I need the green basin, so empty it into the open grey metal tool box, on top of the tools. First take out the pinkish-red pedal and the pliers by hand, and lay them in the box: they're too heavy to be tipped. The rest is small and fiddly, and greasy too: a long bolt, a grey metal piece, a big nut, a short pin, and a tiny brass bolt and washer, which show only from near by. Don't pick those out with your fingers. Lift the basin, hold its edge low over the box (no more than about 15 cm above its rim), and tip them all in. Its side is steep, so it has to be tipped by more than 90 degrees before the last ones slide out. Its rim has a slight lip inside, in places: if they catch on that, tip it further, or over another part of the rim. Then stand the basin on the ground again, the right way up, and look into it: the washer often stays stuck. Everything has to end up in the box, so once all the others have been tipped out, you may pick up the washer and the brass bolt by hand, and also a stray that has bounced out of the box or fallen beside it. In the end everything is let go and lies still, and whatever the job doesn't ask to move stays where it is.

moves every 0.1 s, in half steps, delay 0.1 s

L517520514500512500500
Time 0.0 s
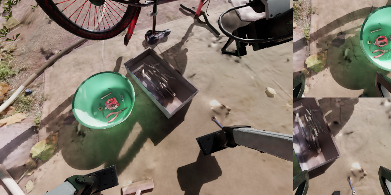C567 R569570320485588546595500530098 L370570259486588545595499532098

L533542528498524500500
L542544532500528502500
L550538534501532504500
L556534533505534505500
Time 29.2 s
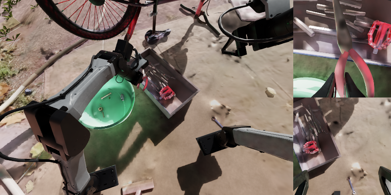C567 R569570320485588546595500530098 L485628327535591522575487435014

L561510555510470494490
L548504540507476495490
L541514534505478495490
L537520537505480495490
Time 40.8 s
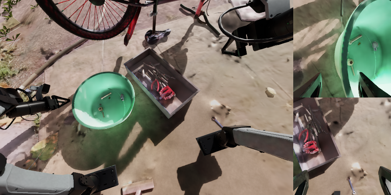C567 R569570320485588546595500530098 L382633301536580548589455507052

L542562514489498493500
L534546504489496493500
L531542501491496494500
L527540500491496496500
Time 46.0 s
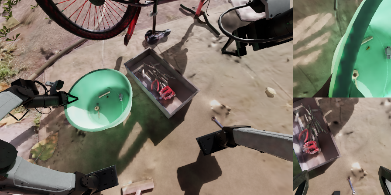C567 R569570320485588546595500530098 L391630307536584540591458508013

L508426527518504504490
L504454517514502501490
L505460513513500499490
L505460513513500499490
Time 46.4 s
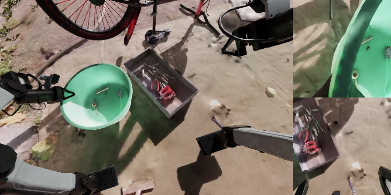C567 R569570320485588546595500530098 L392626308535584542591460505013

L506460512511500498490
L508462512511500498490
L505468513511500498490
L506476512507500497490
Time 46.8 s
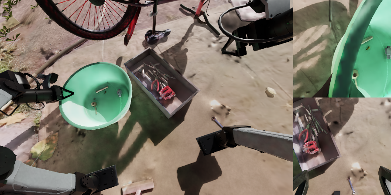C567 R569570320485588546595500530098 L392622309534583544592460504013

L505488507
L501496504
hold
hold
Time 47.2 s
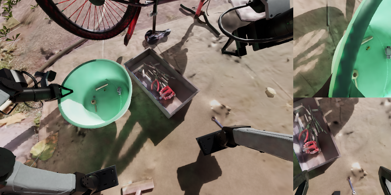C567 R569570320485588546595500530098 L392621310535582546591459503013

hold
hold
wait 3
L514460511505504507490
L529418525509506516490
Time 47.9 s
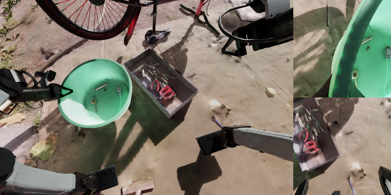C567 R569570320485588546595500530098 L393620310535582546591459503013

L546384539517508526490
L553366545521508532490
L556370544523504534490
L554384543521502536490
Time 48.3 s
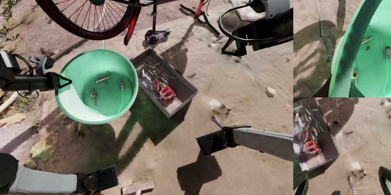C567 R569570320485588546595500530098 L404599318529581552596472491013

L554398543518498539490
L553404545519496543490
L557404546522494546490
L557402546526492549490
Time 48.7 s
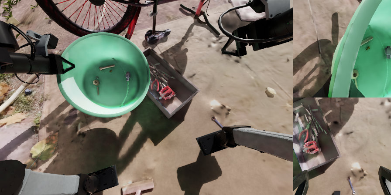C567 R569570320485588546595500530098 L419584326519579559598490482013

L559404546528490549490
L561408549529488552490
L548432548526486549490
L534458549521482544490
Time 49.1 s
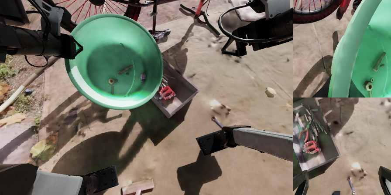C567 R569570320485588546595500530098 L438566331509570571596513475013

L520484554517480543490
L493502550512476536490
L493496550516476539490
L506486553522480540490
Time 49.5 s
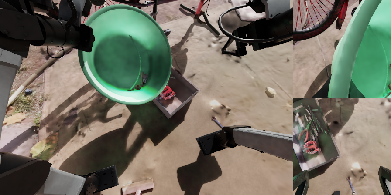C567 R569570320485588546595500530098 L448564335503567574594523475013

L520476556527482543490
L535480555527484543490
L535486553527482545490
L527488553527480545490
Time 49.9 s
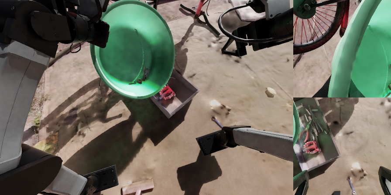C567 R569570320485588546595500530098 L459562341498559581589538475013

L525488553527478545490
L522486548528478547490
L518484545529478546490
L520482537529478546490
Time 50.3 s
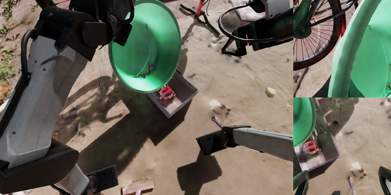C567 R569570320485588546595500530098 L475562348494547588581554476013

L523482534528480547490
L515480526527478545490
L504482519523478542490
L491480512521476542490
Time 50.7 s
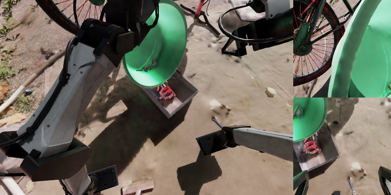C567 R569570320485588546595500530098 L487562350494538592571566477013

L485480511524474540490
L482488508522474540490
L481506504515474540490
L480514497511474542490
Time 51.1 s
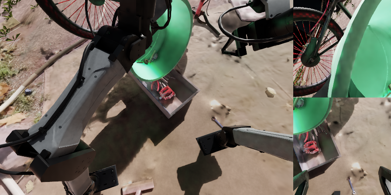C567 R569570320485588546595500530098 L493558352495526596564575483013

L479504495515472540490
L476490490518472537490
L473484485519472535490
L470484481518472537490
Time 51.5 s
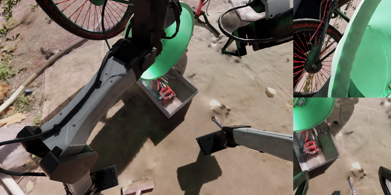C567 R569570320485588546595500530098 L499561352496519598554583487013

L468478478519472535490
L465470472521470534490
L464460469521470532490
L461456466521470532490
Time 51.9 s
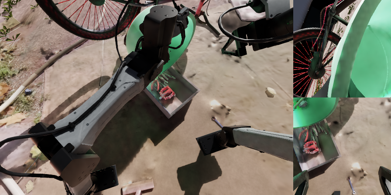C567 R569570320485588546595500530098 L505564351497510599544589492013

L459456464521470532490
L462458460523470532490
L466464459523472532490
L478472452524472536490
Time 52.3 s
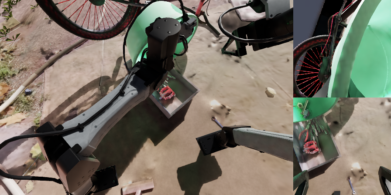C567 R569570320485588546595500530098 L509562348498497600535594504013

L487482448527474541490
L489496448525474545490
L489516457518474547490
L487528466512472544490
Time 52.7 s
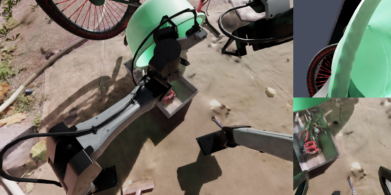C567 R569570320485588546595500530098 L514557340500476597525594523013

L479530483504474536490
L484540488501476533490
L486552491500478529490
L490552491500478525490
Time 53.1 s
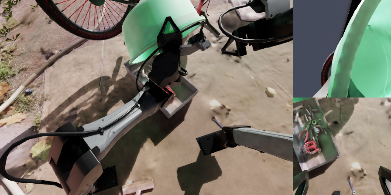C567 R569570320485588546595500530098 L515554336500467594515593533013

L493558494498480526490
L497566497496480526490
L498576502494480527490
L498578502494480525490
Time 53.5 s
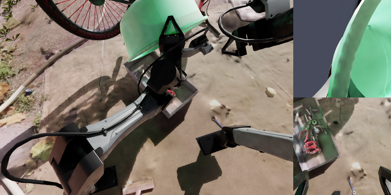C567 R569570320485588546595500530098 L516552333502461592511592539013

L495578505493482523490
L491574510491482521490
L489570512490482518490
L487568511488480516490
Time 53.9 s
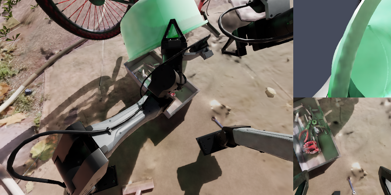C567 R569570320485588546595500530098 L517554332504459591508591540013

L485566513489480514490
L485566513489480514490
L485562513487482511490
L484542509490484508490
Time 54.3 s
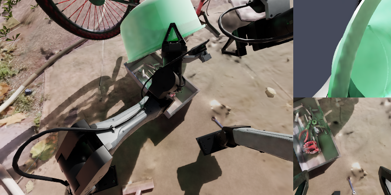C567 R569570320485588546595500530098 L517560333503462592501593538013

L483516504495488503490
L488496499500492498490
L492492498
L498494500
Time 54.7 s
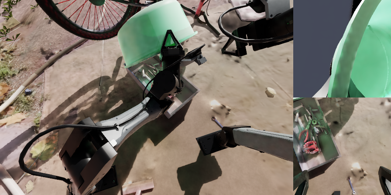C567 R569570320485588546595500530098 L515563333498464593498593536013

L500494500
L502494500
L502494500
L502494500
L502494500
L502494500
L502494500
L502494500
L502494500
L502494500
L500496500
L500494500
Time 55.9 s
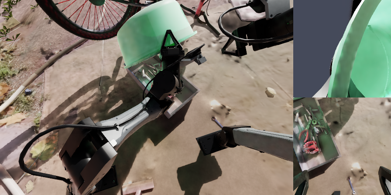C567 R569570320485588546595500530098 L515563333498464593498593536013

L500496500
L500496500
hold
hold
hold
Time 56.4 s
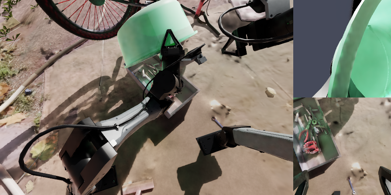C567 R569570320485588546595500530098 L515562333498464593498593536013

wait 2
L484492515489498487490
L468482532477496476490
L448472537472494463490
L420444537477486450490
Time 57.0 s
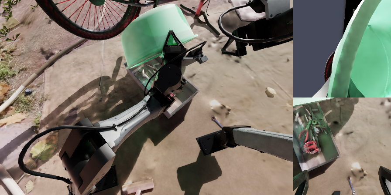C567 R569570320485588546595500530098 L518569338501479598497598521013

L398418532481480438490
L391398526487478433490
L393396519489476432490
L398404516491476432490
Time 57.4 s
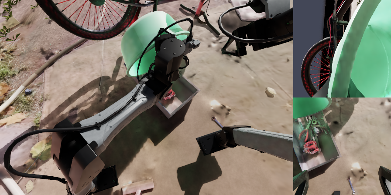C567 R569570320485588546595500530098 L508568347492501600514599500013

L398420514491476432490
L400430514491474432490
L399438512493474433490
L403450511494472435490
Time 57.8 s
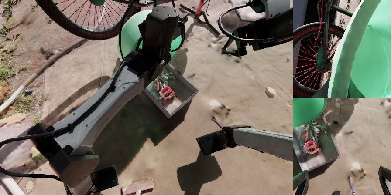C567 R569570320485588546595500530098 L496562350486519597539591488013

L401476510492472439490
L400494508489472442490
L397506503488472446490
L396508497488472452490
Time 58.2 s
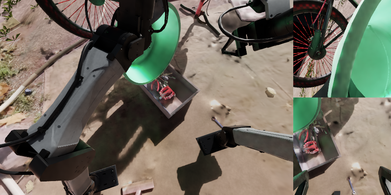C567 R569570320485588546595500530098 L482560351483533593562576484013

L406502491491474459490
L406486478494476462490
L403470467496478462490
L399458456496480464490
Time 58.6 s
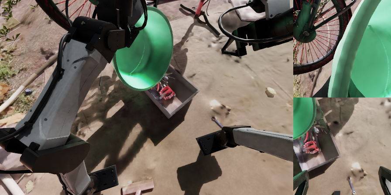C567 R569570320485588546595500530098 L470567351483548586575563480013

L393456447494480464490
L394466445492480465490
L401484449489482467490
L407500450485484468490
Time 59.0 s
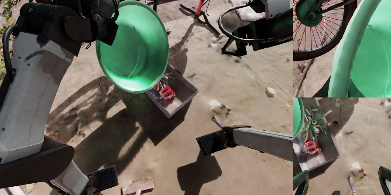C567 R569570320485588546595500530098 L455563345486556582586548482013

L409512450483486467490
L413514449483488467490
L416516448485488468490
L420520447485488468490
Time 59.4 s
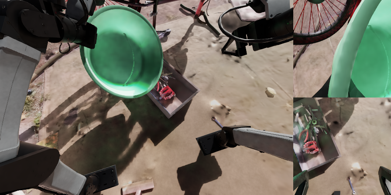C567 R569570320485588546595500530098 L442566341491565576592534481013

L422524445485490468490
L447518455487492475490
L451526454487492476490
L452534452485492474490
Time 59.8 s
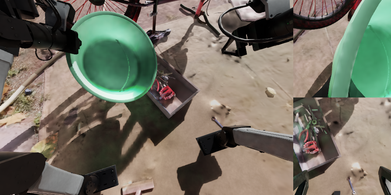C567 R569570320485588546595500530098 L430570337497571571596521483013

L440542447484490470490
L449530453487490476490
L453534452487490476490
L458540449487492475490
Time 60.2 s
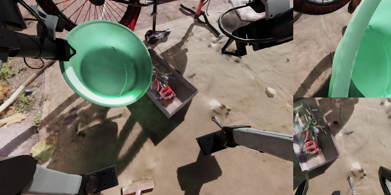C567 R569570320485588546595500530098 L420577332504576565599508485013

L451552446484492472490
L461540456487492476490
L467542456488492479490
L470552454487494476490
